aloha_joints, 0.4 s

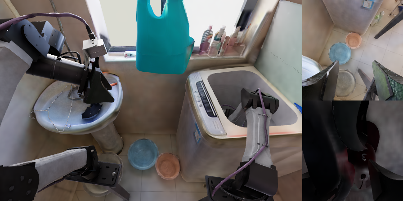R joints -16 165 75 36 -9 -12, 435 -374 201, 59 0 -80, -1 -100 0, 60. L joints 13 59 77 -89 54 65, 173 186 762, 36 -75 -56, -89 -46 4, 60. Camera -107 5 1034, 68 11 -73, 13 -99 -3
[0.227, 1.037, 1.348, -1.554, 0.945, 1.128, 0.69, -0.275, 2.880, 1.304, 0.627, -0.160, -0.214, 0.69]

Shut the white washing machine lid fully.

[0.227, 1.037, 1.348, -1.554, 0.945, 1.128, 0.69, -0.284, 2.537, 1.188, 0.394, -0.149, -0.228, 0.58]
